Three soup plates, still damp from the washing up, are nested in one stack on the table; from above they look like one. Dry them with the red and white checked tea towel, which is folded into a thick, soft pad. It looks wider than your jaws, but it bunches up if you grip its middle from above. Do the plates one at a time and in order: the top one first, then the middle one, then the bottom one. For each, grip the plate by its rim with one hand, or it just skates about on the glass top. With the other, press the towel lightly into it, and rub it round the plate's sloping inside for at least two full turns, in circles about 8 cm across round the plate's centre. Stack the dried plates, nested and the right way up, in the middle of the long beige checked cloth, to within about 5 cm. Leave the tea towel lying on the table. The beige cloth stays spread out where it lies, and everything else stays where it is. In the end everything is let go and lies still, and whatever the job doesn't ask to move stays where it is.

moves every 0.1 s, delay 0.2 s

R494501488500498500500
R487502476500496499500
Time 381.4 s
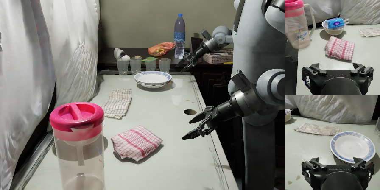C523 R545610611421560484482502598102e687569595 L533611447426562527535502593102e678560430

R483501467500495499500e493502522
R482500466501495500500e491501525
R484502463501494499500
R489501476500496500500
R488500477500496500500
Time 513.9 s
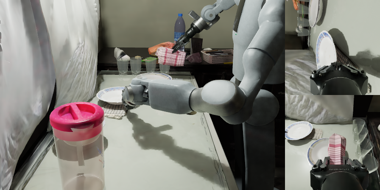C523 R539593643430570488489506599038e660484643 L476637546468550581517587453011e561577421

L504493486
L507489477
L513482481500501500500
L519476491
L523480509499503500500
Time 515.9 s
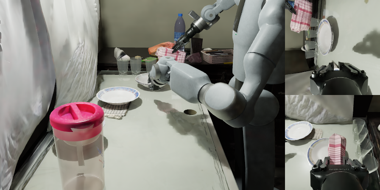C523 R539593643430570488489506599038e660484643 L509623572477550584509587451016e563584428

L518506521499502500500
L527506527499504499500
L515507515
L507509513
L504512515499501500500
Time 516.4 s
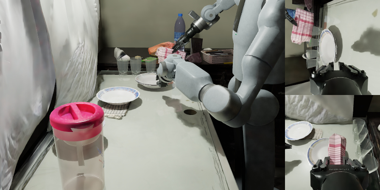C523 R539593643430570488489506599038e660484643 L518624582480549585508587451016e564588436

L506512516
L502511511
L503509509498501500500
L502507504
L499507503
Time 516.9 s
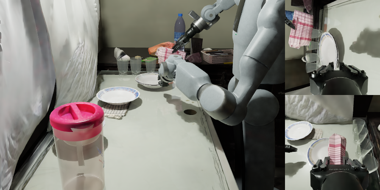C523 R539593643430570488489506599038e660484643 L520626590481549585507587451016e563590441

L499509503
L500508504
L500508504
L500507504499501501500
L500508504
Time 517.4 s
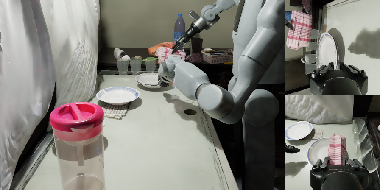C523 R539593643430570488489506599038e660484643 L520628592481550585507587451016e562590444

L499507502
L500506500
L500505498
L501504499
L501504499
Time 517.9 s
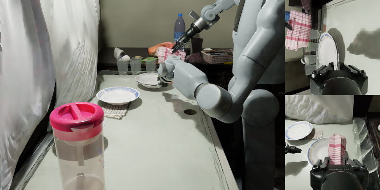C523 R539593643430570488489506599038e660484643 L519629593482550585506587450016e562590445

L500504499
L500503499
hold
hold
hold
L501501505
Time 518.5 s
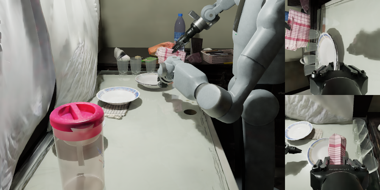C523 R539593643430570488489506599038e660484643 L519630593482550584506586450016e562590446

L501503509
L500504511
L496505510
L496503509
L497503507
R489505491 L498502507
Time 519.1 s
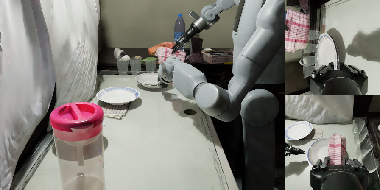C523 R539593643430570488489506599038e659485644 L519632598482551584506586450016e561591450

R478511483 L497501506e491495503
R480509480 L497500505e491494501
R480509481 L497502504
R476512481499500500500 L498504505
R473513476 L499504506
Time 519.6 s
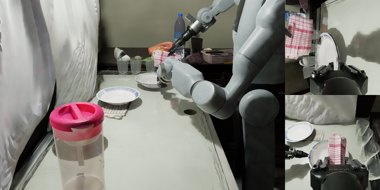C523 R531597638430570489490505599038e654491649 L519633601482551584506586449016e559590452

R482508484 L498502503
R485507486 L498503505e493495503
R484508488 L497504507e492495505
R484507486 L498504506
R487506490 L498504505
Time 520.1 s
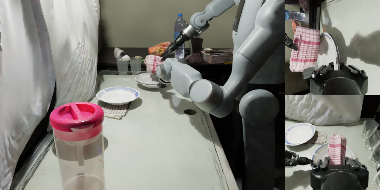C523 R521602629430570488489507599038e646500655 L518634604482550584505586450016e557589454

R490504493 L498503504
R492503494 L499504501500500500484
R493503496 L500504499500500500484
R494502496499500500500 L500503499500500500493e493494497
R495502497 L499502498e492494496
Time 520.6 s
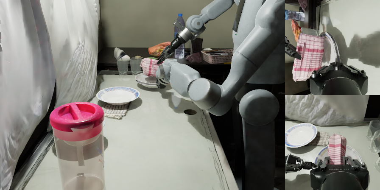C523 R516605626430570487489507599038e641505658 L518635605482550585506586450003e556588456

R495501497 L498502497
R495502497 L498503497
R496501498 L499503498
R498500499 L499504497
L499504497
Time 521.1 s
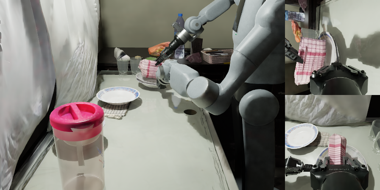C523 R514606624430570487489508599038e639508659 L518636605482550585505587450003e555587455

L499504497e496496497
L499504497e496496497
L499504497
L499504497
L499504497
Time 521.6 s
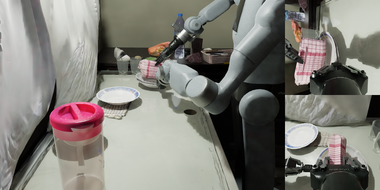C523 R514606624430570487489508599038e639508659 L518636605482550585505587451003e554586455

L499504498
L499504498
L500503498
R499502501498500500500 L500503498
R499504501495500500500 L500503498
R500506503495500500500 L500503498
R501507503496500499500 L500503499
R501507504 L500503499
R501507505 L500503498
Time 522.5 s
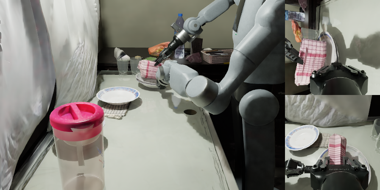C523 R513607624430569482489514598038e638508659 L518636605482550585505587451003e554586455

R502507505 L500503498
R502505503 L500503499
R501505504 L500503499
R501505504 L500503498
R501505506 L500503499
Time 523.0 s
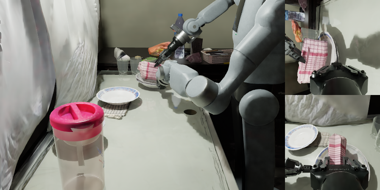C523 R513609626430569482489515598038e638509659 L518636605482550585505587451003e554586455

R502504505 L500503499
R501505505 L500503498
R501505505 L500503499
R501505506 L500503499
R502504505 L500502499
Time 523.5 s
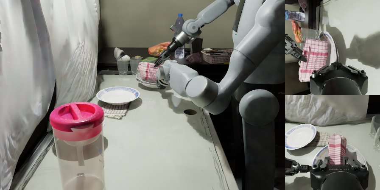C523 R513610628430569482489515598038e637509659 L518636605482550585505587451003e554586455

R502505504 L500502499
R501505505 L500503499
R501505506 L500503499
R501504505 L500502499
R502505504 L500502499
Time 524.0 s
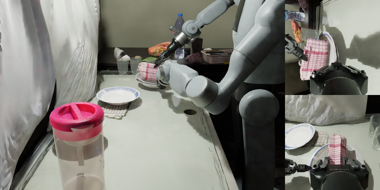C523 R512611630430569482489515598038e637510659 L518636605482550585505587451003e554586455

R502505505 L500502499
R501505506 L500502499
R501504505 L500502499
R501505504 L500502499
R502506504 L500502499
